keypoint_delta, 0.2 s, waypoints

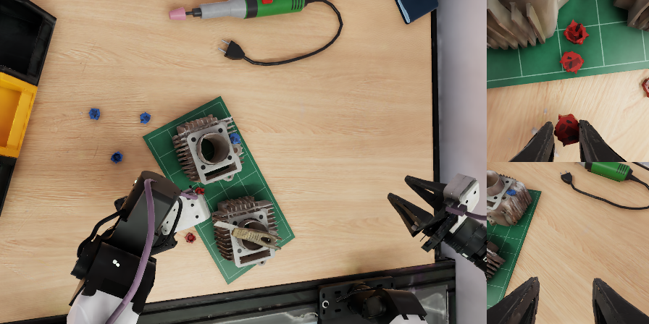R 460 495 -43, -49 64 59, 76 -1 65, 41. L 79 666 -77, 38 91 15, 38 0 -92, 18. Camera 714, 33 94 1, 94 -33 0

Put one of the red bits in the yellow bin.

R500500500496500497503500502 L469434522490503507487504496
